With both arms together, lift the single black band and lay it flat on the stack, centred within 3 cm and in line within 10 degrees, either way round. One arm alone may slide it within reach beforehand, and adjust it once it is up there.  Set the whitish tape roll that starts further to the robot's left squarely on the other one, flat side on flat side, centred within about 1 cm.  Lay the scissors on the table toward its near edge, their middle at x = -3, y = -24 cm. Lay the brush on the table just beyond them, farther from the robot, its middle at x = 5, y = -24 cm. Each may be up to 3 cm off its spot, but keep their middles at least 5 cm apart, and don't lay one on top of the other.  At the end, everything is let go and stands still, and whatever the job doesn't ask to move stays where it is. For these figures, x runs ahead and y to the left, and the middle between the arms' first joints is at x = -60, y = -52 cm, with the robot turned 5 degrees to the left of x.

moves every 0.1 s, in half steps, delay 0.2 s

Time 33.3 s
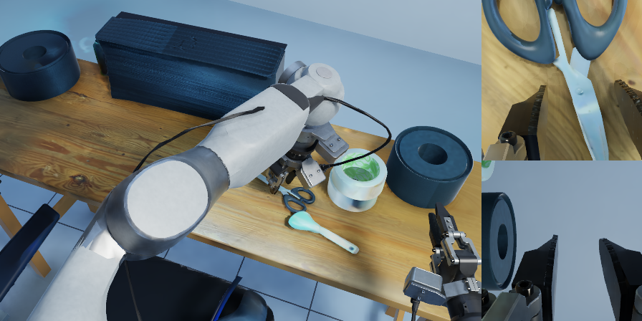C549 R581645350502499600500400499027e625632195 L524695398487598516424500435033e475607320

L498502498500500500484
L498502500500500500484e500492500
L498502498498500500484e504492498
L496500502
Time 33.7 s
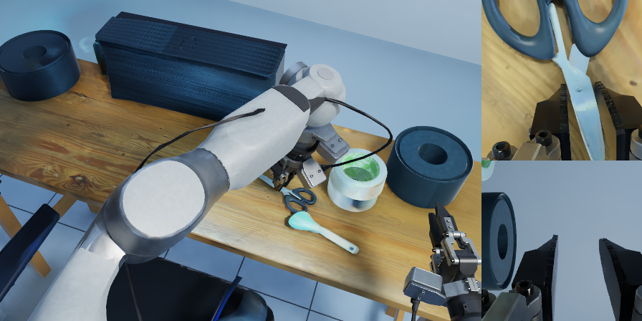C549 R581645350502499600500400499027e625632195 L525695398487598516424501435016e475609320

hold
L506502497
Le500490500
Le500488498
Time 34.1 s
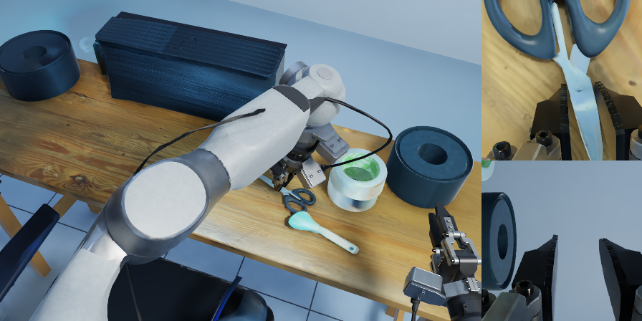C549 R581645350502499600500400499027e625632195 L525695398487598516424500435016e475609320

Le500488498
Le500488500
L496488496
L493474495
L475452488502496500490
